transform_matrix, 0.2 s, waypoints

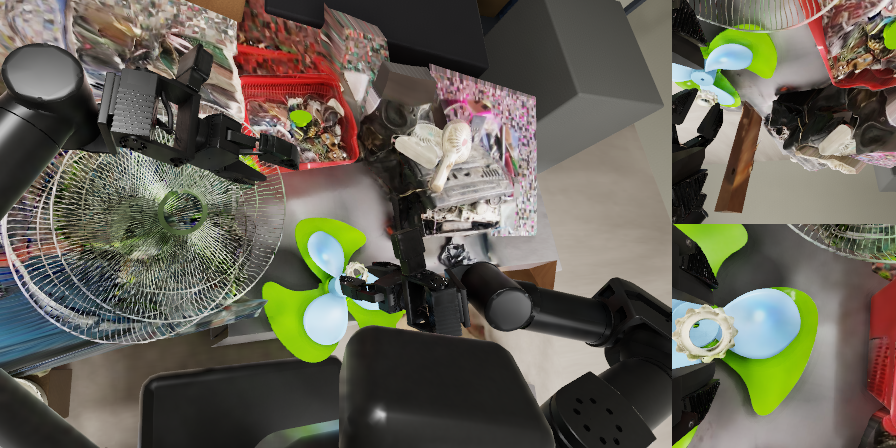R 292 -161 144, 43 18 -88, 31 -95 -4, 52. L 439 36 313, -6 -85 -53, -10 -52 85, 68. Camera 146 196 923, 29 -36 -88, -11 -93 35
right matrix: 0.847 0.311 0.432 0.292 0.257 -0.950 0.179 -0.161 0.466 -0.040 -0.884 0.144; gripper: 0.052
left matrix: 0.993 -0.097 -0.065 0.439 -0.106 -0.521 -0.847 0.036 0.049 0.848 -0.528 0.313; gripper: 0.068

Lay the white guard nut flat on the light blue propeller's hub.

right matrix: 0.799 0.438 0.411 0.279 0.390 -0.899 0.199 -0.154 0.457 0.001 -0.890 0.142; gripper: 0.045
left matrix: 0.993 -0.095 -0.066 0.439 -0.106 -0.521 -0.847 0.036 0.047 0.848 -0.527 0.313
